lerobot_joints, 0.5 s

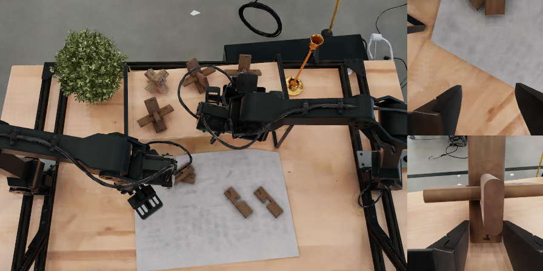R joints -9 115 93 -60 55 81, 209 -87 170, 83 -7 -56, -8 -100 0, 28. L joints -5 94 75 -72 0 -41, -34 179 128, 0 2 -100, -81 -59 -1, 45. Camera -201 26 926, 35 -2 -94, -2 -100 1
{"right_j1.pos": -8.8, "right_j2.pos": 114.6, "right_j3.pos": 93.2, "right_j4.pos": -60.1, "right_j5.pos": 55.3, "right_j6.pos": 81.0, "right_grip.pos": 35, "left_j1.pos": -4.7, "left_j2.pos": 93.7, "left_j3.pos": 74.7, "left_j4.pos": -71.9, "left_j5.pos": 0.2, "left_j6.pos": -41.3, "left_grip.pos": 56}

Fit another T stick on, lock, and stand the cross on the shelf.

{"right_j1.pos": -8.8, "right_j2.pos": 114.8, "right_j3.pos": 92.4, "right_j4.pos": -59.2, "right_j5.pos": 55.3, "right_j6.pos": 80.7, "right_grip.pos": 0, "left_j1.pos": -4.7, "left_j2.pos": 93.7, "left_j3.pos": 74.7, "left_j4.pos": -71.9, "left_j5.pos": 0.2, "left_j6.pos": -41.3, "left_grip.pos": 58}
